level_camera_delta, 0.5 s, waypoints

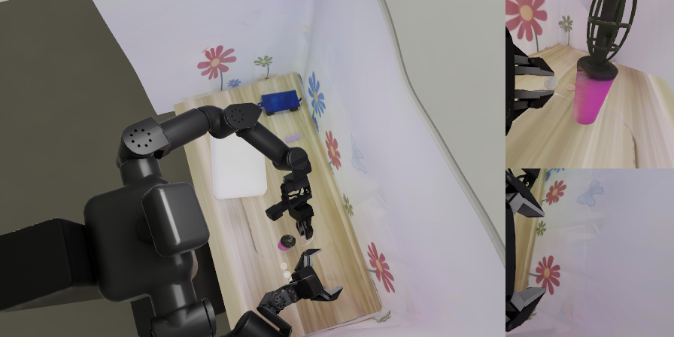R 233 1089 29, 83 32 45, 46 3 -89, 107. L 197 1366 153, 25 63 -74, -50 73 46, 25. Camera 1430, 0 96 28, 100 0 0

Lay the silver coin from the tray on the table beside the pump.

R500500500500500500500 L491521454500515492495
